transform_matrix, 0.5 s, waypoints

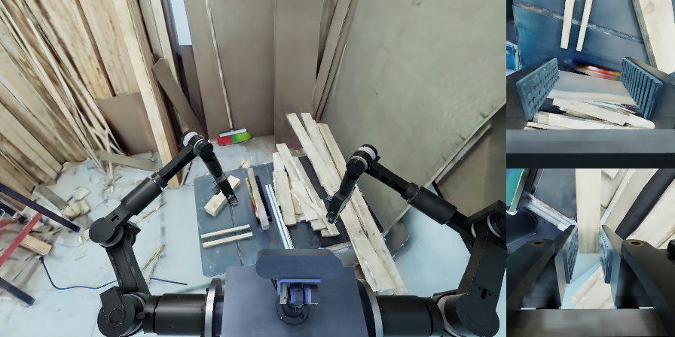R 414 -237 213, 0 0 -100, 73 -68 0, 19. L 483 194 262, 8 -16 -98, 88 48 -1, 61. Camera -127 66 1237, 62 3 -78, 1 -100 -3
right matrix: 0.684 0.729 -0.003 0.414 0.729 -0.684 0.003 -0.237 0.000 -0.005 -1.000 0.213; gripper: 0.019
left matrix: -0.475 0.876 0.078 0.483 0.863 0.481 -0.156 0.194 -0.174 -0.007 -0.985 0.262; gripper: 0.061

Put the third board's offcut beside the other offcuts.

right matrix: 0.225 0.974 -0.003 0.388 0.974 -0.225 -0.006 -0.133 -0.006 -0.002 -1.000 0.217; gripper: 0.007
left matrix: -0.205 0.978 0.028 0.401 0.963 0.207 -0.172 0.110 -0.174 -0.008 -0.985 0.276; gripper: 0.050
